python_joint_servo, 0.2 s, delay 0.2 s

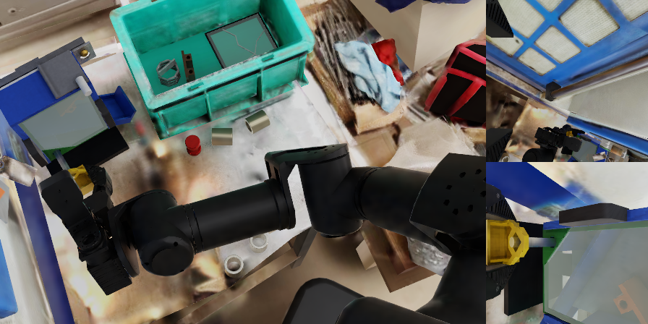R joints -35 -13 48 -82 -66 12 -78, 600 -133 47, 69 -38 -61, -49 -87 0, 52. L joints 136 39 -171 -117 -164 69 47, 265 227 540, 56 -11 -82, -18 -98 1, 108. Camera 178 19 1032, 16 -31 -94, -88 -47 0
right.servo_j([-0.606, -0.225, 0.843, -1.423, -1.148, 0.213, -1.365])
right.gripper.move(0.052)
left.servo_j([2.366, 0.675, -2.978, -2.050, -2.864, 1.203, 0.812])
left.gripper.move(0.108)

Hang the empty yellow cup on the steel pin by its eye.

right.servo_j([-0.637, -0.218, 0.834, -1.358, -1.153, 0.213, -1.328])
right.gripper.move(0.017)
